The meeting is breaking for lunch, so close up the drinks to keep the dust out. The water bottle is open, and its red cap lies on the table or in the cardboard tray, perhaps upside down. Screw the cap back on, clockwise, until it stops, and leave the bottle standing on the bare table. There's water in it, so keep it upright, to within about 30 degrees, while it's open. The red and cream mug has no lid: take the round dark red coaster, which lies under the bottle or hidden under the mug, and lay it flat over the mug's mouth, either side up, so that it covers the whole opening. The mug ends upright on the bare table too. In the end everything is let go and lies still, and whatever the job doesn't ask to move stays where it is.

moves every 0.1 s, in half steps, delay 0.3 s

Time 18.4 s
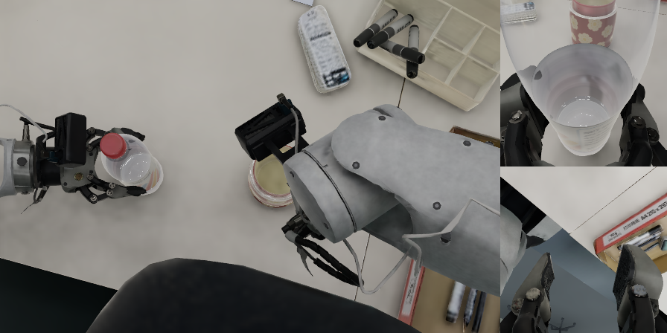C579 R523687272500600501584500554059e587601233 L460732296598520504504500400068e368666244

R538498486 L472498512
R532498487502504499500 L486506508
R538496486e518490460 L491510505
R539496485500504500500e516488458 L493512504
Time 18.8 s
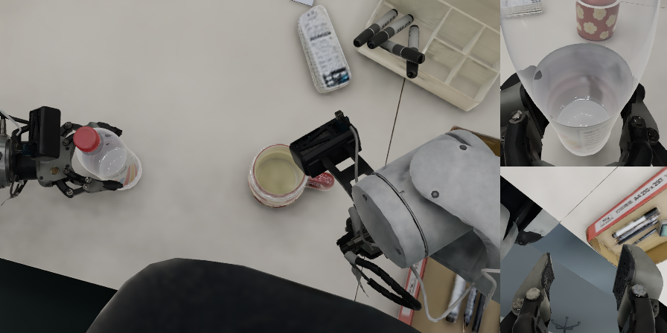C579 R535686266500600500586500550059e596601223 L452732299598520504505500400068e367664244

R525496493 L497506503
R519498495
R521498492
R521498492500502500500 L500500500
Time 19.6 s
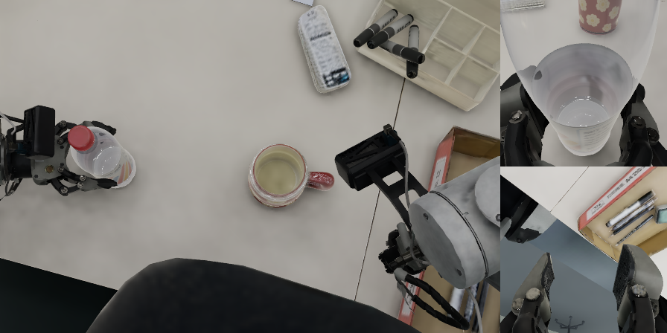C579 R546686262499600500588500547059e601601213 L450735299598520505505500400068e368665245

R512498497
R512498497
R506498498
Re495488495
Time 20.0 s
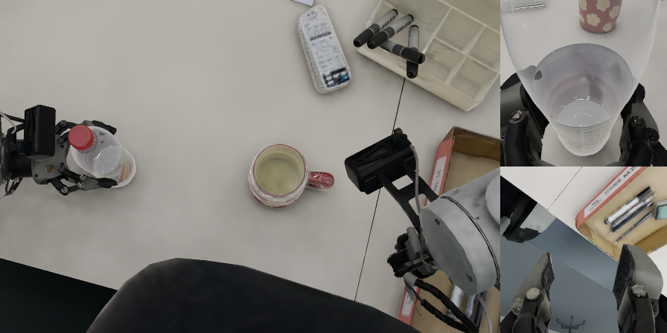C579 R548686261500600500589500547059e601599210 L450735300598521504504500400068e368664246

Re493488496
hold
hold
hold
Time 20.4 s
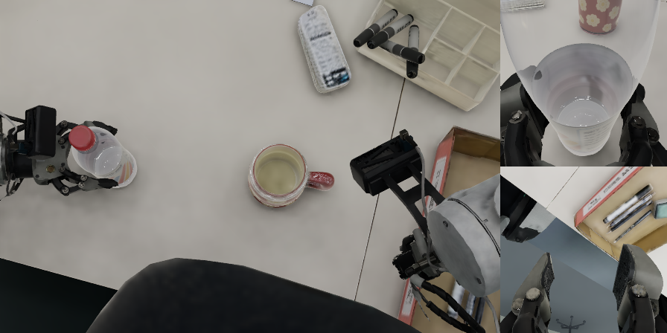C579 R549686261500600500589500546059e602599209 L450735299598520504504500400068e368664246

L500500500500500500519
L500500500500500500519
L500502500500500500514
hold
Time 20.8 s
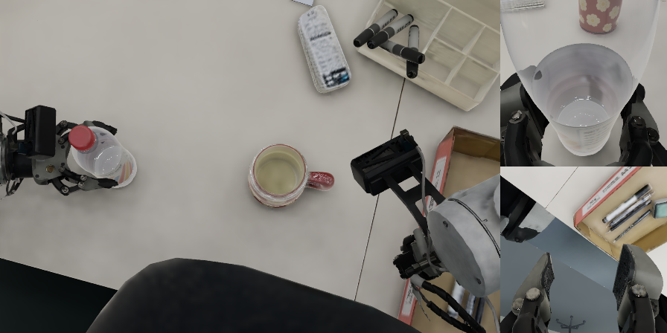C579 R550686261500600500589499546059e601598209 L450735300598520504504500400069e368664246

hold
hold
hold
L464474497
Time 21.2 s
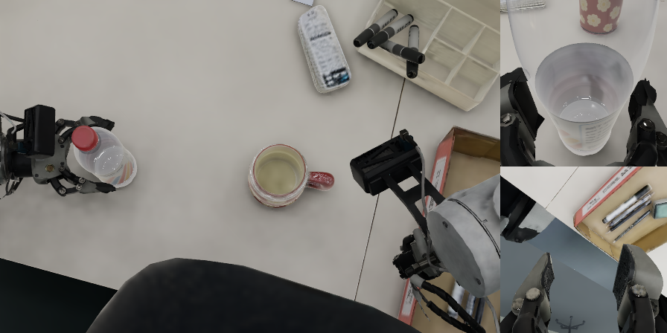C579 R549686261500600501588499547059e601598209 L450735300598520505505500400085e367663246

L426446495
L406436497
L409438492
L417432491499502504500
L423426492500502508500
L475424492504506522525
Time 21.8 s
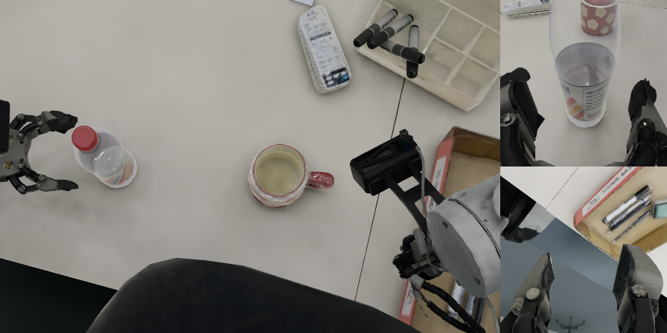C579 R549686261500600501588499547059e601598209 L436724299598519505505501400085e363651246

L522428488505512534525
L554440483506514529515
L561458490505512526500
L566468492504510522500
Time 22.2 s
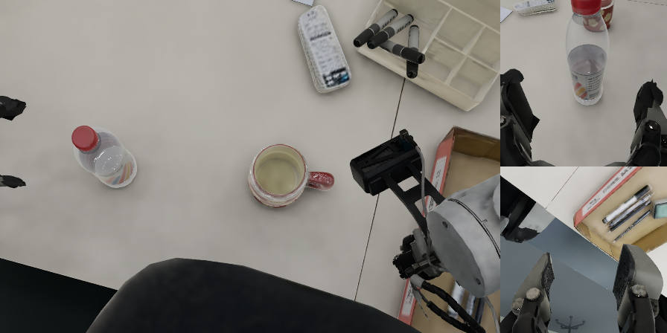C579 R549686261500600501588499547059e601598209 L426709299595530504503503400101e361629248

L567466494506510521500
L566470492506510521500
L566472492506510521500
L569476494504510524500
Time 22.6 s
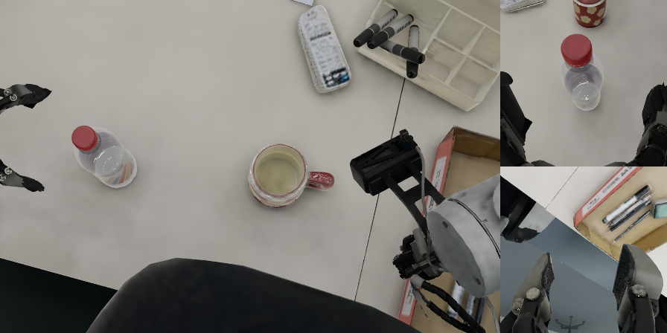C579 R549686261500600501588499547059e601598209 L437702298588548499495506400109e364612249

L569478494504512524500
L570486491506512523500
L572492491506510523500e523488539
L574498488504512524500e542474555
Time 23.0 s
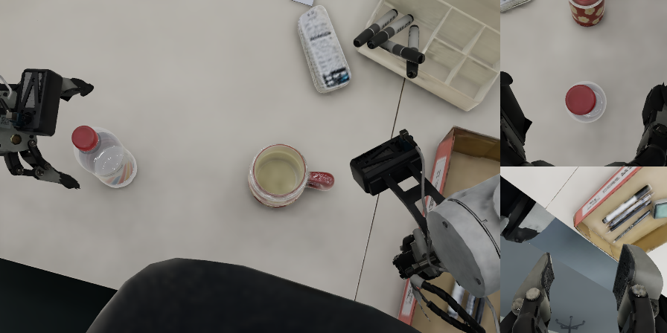C579 R549686261500600501588499547059e601598209 L450697298578563496489508401109e367606250

L569506487505512526500
L569514487504512524500
L567520486503512526500
L563526489503512526500
